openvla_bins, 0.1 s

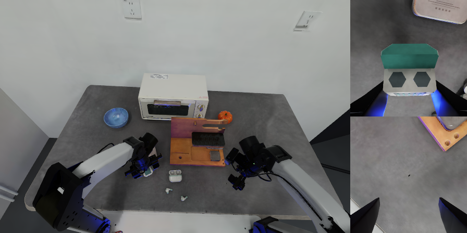R 251 246 710, -16 53 83, 66 -57 49, 64. L -124 250 777, 6 61 79, 89 -40 23, 44. Camera 812, 3 -64 -77

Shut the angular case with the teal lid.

128 128 128 128 128 128 185 127 129 126 116 130 122 0
